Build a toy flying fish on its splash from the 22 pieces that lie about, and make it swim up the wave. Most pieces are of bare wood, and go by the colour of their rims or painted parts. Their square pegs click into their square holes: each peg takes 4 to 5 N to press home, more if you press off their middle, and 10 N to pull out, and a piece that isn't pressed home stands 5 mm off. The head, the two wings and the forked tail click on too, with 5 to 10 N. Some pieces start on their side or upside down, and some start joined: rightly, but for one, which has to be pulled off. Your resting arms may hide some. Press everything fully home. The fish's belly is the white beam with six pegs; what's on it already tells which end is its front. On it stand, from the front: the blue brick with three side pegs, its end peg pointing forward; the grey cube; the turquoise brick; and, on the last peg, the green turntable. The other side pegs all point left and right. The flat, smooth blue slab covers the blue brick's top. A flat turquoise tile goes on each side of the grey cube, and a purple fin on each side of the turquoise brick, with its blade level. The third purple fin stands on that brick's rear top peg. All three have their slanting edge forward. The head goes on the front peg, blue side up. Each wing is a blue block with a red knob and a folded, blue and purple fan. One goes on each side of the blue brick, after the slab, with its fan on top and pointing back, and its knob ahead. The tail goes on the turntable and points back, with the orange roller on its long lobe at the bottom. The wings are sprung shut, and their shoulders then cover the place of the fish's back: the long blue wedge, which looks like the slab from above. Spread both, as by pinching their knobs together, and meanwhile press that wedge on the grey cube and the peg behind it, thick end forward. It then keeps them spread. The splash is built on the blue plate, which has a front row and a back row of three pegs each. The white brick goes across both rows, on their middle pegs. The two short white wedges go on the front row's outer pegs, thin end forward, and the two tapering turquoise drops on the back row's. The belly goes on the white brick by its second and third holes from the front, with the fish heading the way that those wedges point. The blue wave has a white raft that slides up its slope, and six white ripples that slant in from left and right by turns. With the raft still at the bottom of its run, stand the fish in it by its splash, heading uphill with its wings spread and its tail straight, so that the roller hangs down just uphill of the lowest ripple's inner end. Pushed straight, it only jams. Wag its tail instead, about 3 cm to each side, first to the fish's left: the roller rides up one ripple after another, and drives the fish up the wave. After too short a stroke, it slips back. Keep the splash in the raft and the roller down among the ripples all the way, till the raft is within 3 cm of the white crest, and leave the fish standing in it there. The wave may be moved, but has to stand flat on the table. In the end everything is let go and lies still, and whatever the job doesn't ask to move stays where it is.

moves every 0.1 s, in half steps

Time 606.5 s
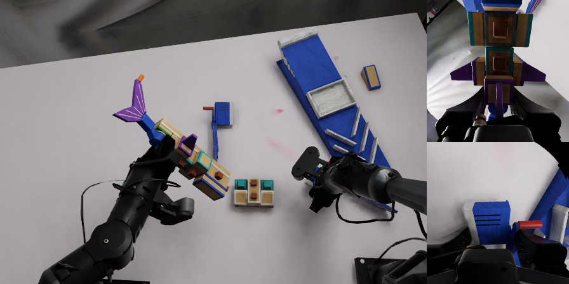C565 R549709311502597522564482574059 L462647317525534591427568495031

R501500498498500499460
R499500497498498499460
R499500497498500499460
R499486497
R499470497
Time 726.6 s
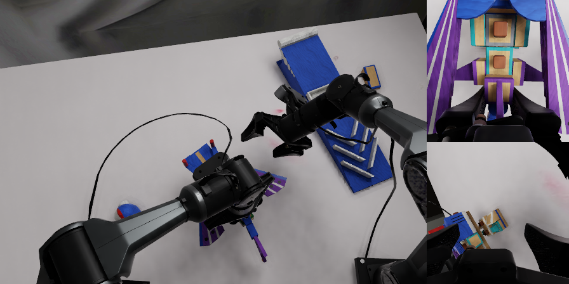C565 R508685329429570493570570488099 L496685292496600505581500559031

R483506488497492508500
R482506485497492509500
R479504486499490510500
R479504486499490510500
R485502488498494506500
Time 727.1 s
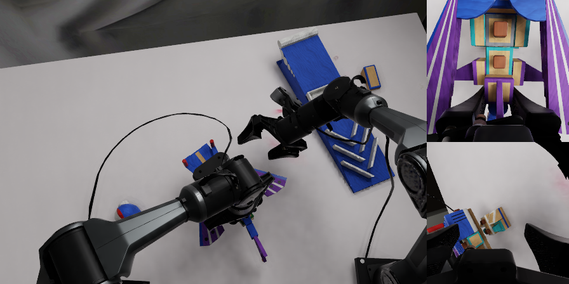C565 R506686328426567489567573490099 L496685292496600505581500559031

R489500490
R493498491
R493498491
R494498494
R494500494
R494500494
R494500494
R494498494
R494500494
R496500494
R496500494
R498500495
R498500495
R498500495
R498500495
R498500495
R498500495
R498500495
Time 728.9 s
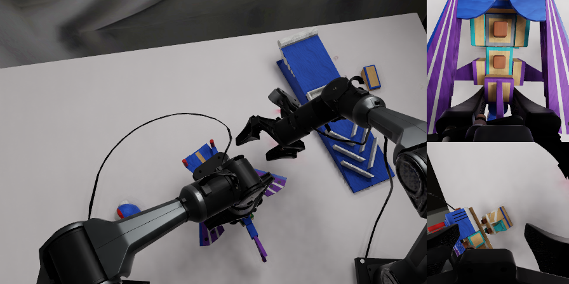C565 R505686328425566488567574490099 L496685292496600505581500559031

R499500496
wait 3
L499506497500502500490
L498510493503504499490
L500514494
L499516496
L503510497
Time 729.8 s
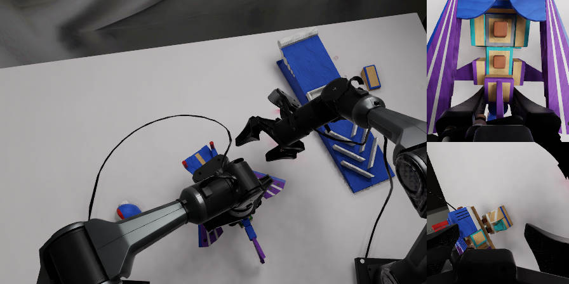C565 R505686327425565488567574490099 L495687292495600506582500558031

L503506497
L501504496
L501504496
L501504496
L501502496
L501502496
L501504496
L501504496
L501502496
L501502496
L501502496
L501502496
L499506496
L500508494500504500490
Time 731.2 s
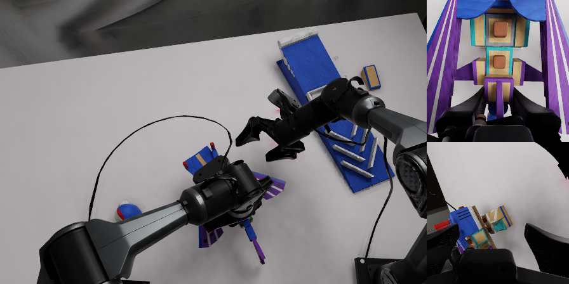C565 R505686327425566488567574490099 L495688291496600506582500557031

L499504496
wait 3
L502502501500500500490
L504504501500498500490
L503506503
L501508503
L502510501
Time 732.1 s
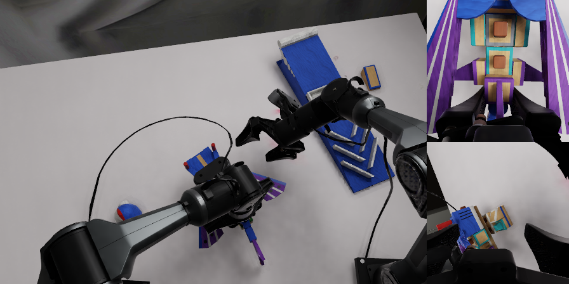C565 R505686327425566488567574490099 L495689291496600506583500556031

L502510501
L500510500
L500508500
L500506500
L500504500
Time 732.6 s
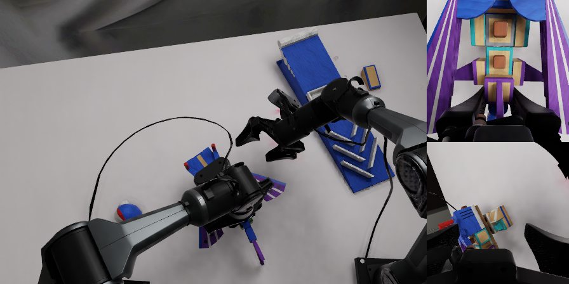C565 R505686327425565488567574490099 L495690291496600506583500556031

L500504500
L500504500
L500504500
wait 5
L502504501
L501508503
L502508501
L500504500
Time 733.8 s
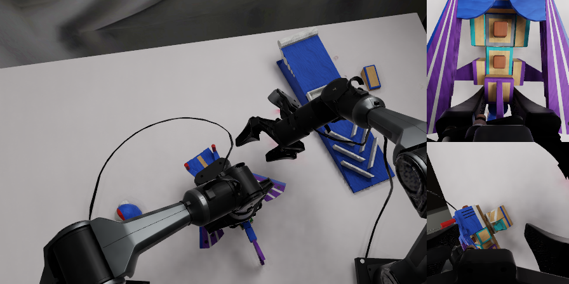C565 R505686327425565488567574490099 L495690291496600506582500557031

hold
hold
L500504500
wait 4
L500502500500498500517
L500502500500498500517
L500502500500500500514
L496502499
L497502497
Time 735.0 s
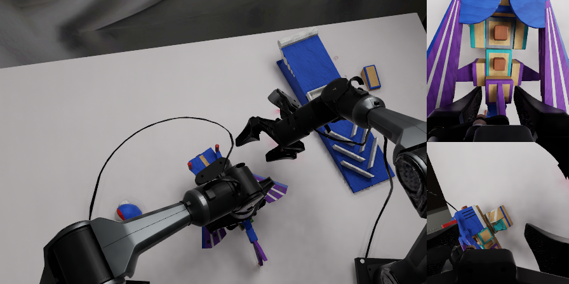C565 R505686327425565488567574490099 L496690292497600507582499557047

L495502496
L495502496
L495490496
L496478494
L496468494
L498458495
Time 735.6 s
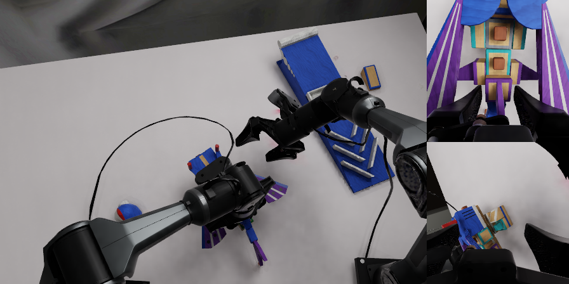C565 R505686327425565488567574490099 L496689292496600507582499557047

L496442494502500494500
L495430496507500487500
L495422496511500481500
L497422497514500477500
L495422496516500474500
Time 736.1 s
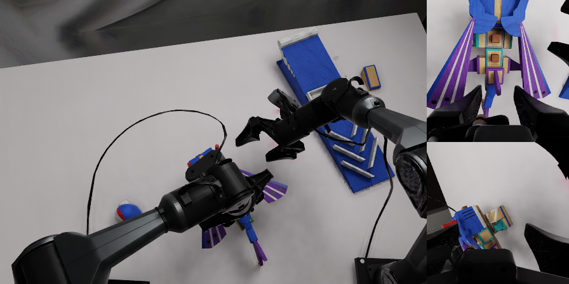C565 R505686327425565488567574490099 L496677292506599513581488557047

L495424496516500472500
L490448503509494475500
L482470509500486481500
L471486515490474481540
L464490519483466477540
